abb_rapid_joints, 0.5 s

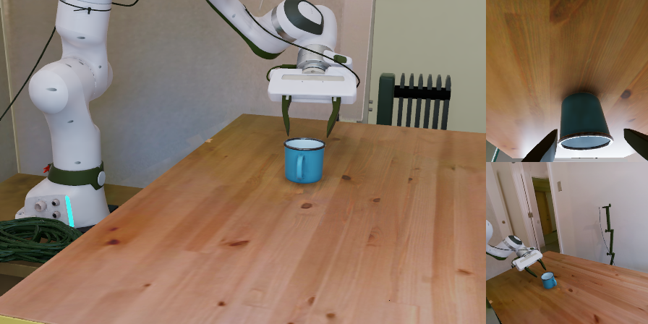R joints 0 12 29 -115 -50 96 2, 526 64 88, 4 -75 -66, 100 5 1, 84. Camera 726 -1321 466, -23 92 -31, 97 24 0
MoveAbsJ [-0.4,12.4,28.5,-114.5,-49.8,95.8,1.7], vmax, fine, tool0;
g_MoveTo 83.8;

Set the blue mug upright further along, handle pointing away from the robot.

MoveAbsJ [0.7,24.5,25.8,-98.6,-44.6,84.0,8.8], vmax, fine, tool0;
g_MoveTo 84.4;
